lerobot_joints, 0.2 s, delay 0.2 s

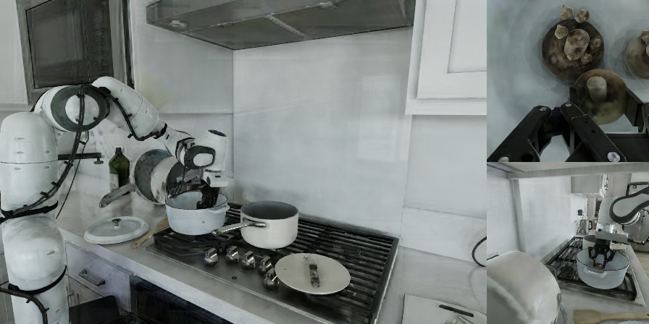R joints 8 4 5 -121 15 124 55, 531 173 83, -6 24 -97, 79 60 10, 47. Camera 72 -816 489, 53 83 -17, 84 -54 0
{"j1.pos": 8.4, "j2.pos": 3.9, "j3.pos": 4.7, "j4.pos": -120.8, "j5.pos": 15.4, "j6.pos": 124.4, "j7.pos": 55.2, "grip.pos": 54}

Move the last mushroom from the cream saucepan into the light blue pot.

{"j1.pos": 9.1, "j2.pos": 5.1, "j3.pos": 3.8, "j4.pos": -119.9, "j5.pos": 16.5, "j6.pos": 125.0, "j7.pos": 54.0, "grip.pos": 53}
